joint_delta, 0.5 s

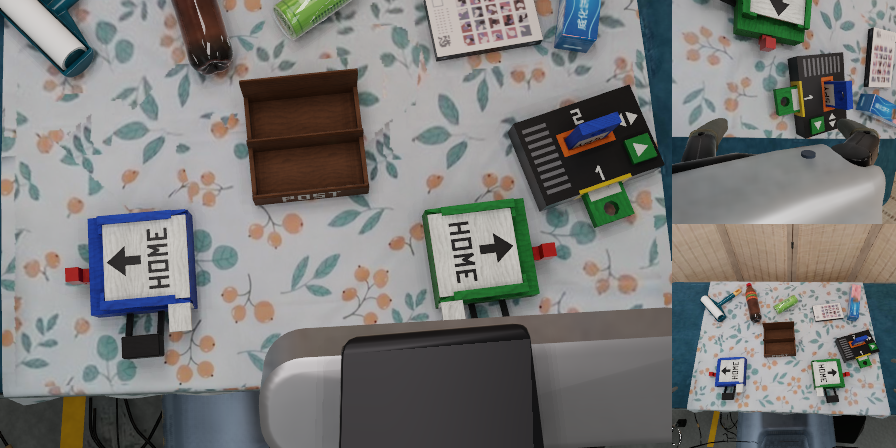R joints 4 -59 2 -93 -93 88 2, 312 -407 211, 38 34 -86, 89 11 44, 96, tips -7 48 128, -7 160 135, -14 92 79, -32 91 75, -51 96 71. L joints -6 -61 -2 -98 85 86 5, 337 394 209, 47 -35 -81, 87 7 48, 96, tips -4 42 135, -5 155 143, 8 87 85, 26 89 81, 44 95 78. Camera 203 -7 1102, 19 -1 -98, -8 -100 0

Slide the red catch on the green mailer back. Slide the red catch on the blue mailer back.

R549500500412560409353437t498526500i499472500 L447512506427438416631437t501526501i503472499
